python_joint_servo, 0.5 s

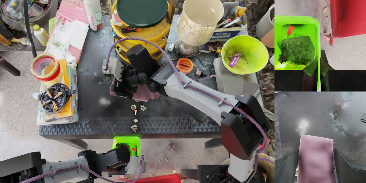R joints 45 118 90 -18 -27 -27, 328 109 100, 11 76 -64, 99 -13 2, 62. L joints -72 83 11 14 12 13, 41 93 -56, -4 -55 -83, -100 0 5, 1. Camera 39 47 815, 35 -1 -94, -1 -100 1
right.servo_j([0.785, 2.064, 1.572, -0.308, -0.478, -0.470])
right.gripper.move(0.062)
left.servo_j([-1.259, 1.450, 0.194, 0.241, 0.213, 0.235])
left.gripper.move(0.001)

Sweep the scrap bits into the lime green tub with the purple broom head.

right.servo_j([0.709, 2.139, 1.616, -0.295, -0.544, -0.544])
right.gripper.move(0.023)
left.gripper.move(0.000)
